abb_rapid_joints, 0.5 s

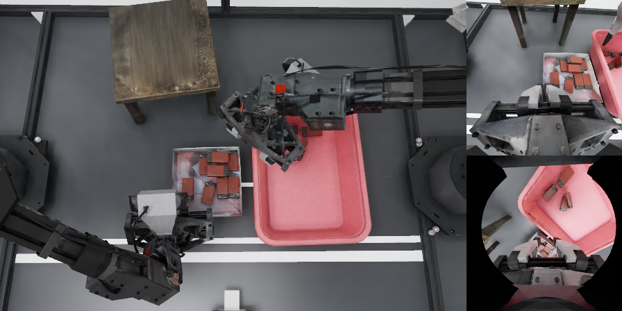R joints -9 18 5 1 68 124, 55 -48 106, -2 4 -100, -67 -74 -1, 34. L joints -27 27 15 -139 -80 40, -31 110 54, 75 4 -66, 5 -100 1, 2. Camera -172 0 795, 29 -1 -96, 0 -100 1
T_ROB_R: MoveAbsJ [-9.1,17.8,4.6,1.3,68.0,124.1], vmax, fine, tool0;
T_ROB_R: g_MoveTo 33.6;
T_ROB_L: MoveAbsJ [-27.2,27.5,14.7,-139.0,-80.2,40.2], vmax, fine, tool0;
T_ROB_L: g_MoveTo 1.6;

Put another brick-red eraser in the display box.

T_ROB_R: MoveAbsJ [-14.1,6.7,19.1,-1.7,63.7,140.5], vmax, fine, tool0;
T_ROB_R: g_MoveTo 33.3;
T_ROB_L: g_MoveTo 0.0;
